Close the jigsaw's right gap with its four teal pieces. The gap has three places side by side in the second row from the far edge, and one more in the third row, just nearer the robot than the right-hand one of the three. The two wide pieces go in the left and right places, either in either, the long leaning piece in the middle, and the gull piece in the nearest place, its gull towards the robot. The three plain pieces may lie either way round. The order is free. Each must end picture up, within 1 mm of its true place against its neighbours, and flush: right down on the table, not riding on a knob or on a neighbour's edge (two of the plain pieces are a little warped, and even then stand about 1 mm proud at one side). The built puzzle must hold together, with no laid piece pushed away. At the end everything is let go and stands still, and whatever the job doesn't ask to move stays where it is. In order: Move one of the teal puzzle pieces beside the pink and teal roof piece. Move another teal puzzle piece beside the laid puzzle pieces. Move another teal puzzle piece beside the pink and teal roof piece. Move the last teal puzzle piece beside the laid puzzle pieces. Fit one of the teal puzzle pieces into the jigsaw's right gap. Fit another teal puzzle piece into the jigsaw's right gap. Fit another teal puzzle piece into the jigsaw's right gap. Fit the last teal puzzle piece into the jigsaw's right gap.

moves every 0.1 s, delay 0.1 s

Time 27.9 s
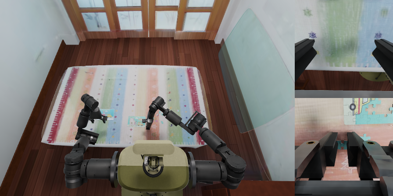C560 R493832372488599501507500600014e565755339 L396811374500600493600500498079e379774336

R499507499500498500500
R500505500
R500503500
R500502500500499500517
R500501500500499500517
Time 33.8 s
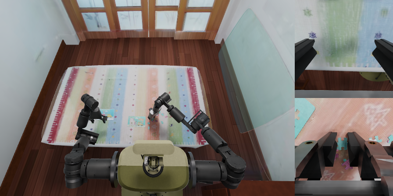C560 R503834395489598514580500560016e569754341 L396811374500600493600500498079e379774336

hold
R500502500
R501504501
R501503501
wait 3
R499500500
R499500499
hold
hold
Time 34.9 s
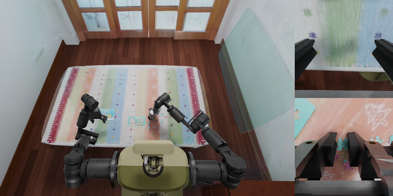C560 R503834395489598514580500560016e569754341 L396811374500600493600500498079e379774336

hold
hold
R500501500500500500493
R500501500500500500493
R500500500500500500494
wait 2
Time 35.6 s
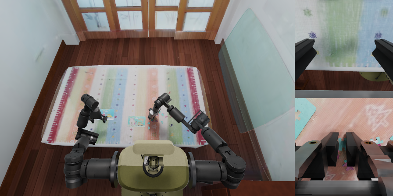C560 R503834395489598515580500560010e569754341 L396811374500600493600500498079e379774336

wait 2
R500500500
hold
R500499500
R500497500
R501496500
R500493500
R500491500
R500492501
R500495500
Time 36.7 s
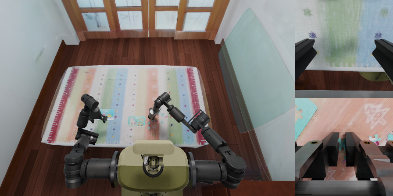C560 R503832395489598514580500560009e569753341 L396811374500600493600500498079e379774336

R500497500
Re501495503
Re501495503
hold
hold
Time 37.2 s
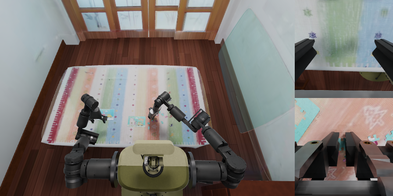C560 R503831394489598514580500560009e570752342 L396811374500600493600500498079e379774336

hold
R500498499500497500500
R500495498500494500500
R501493492500490500500
R501493488500487500500
R501495483500484500500
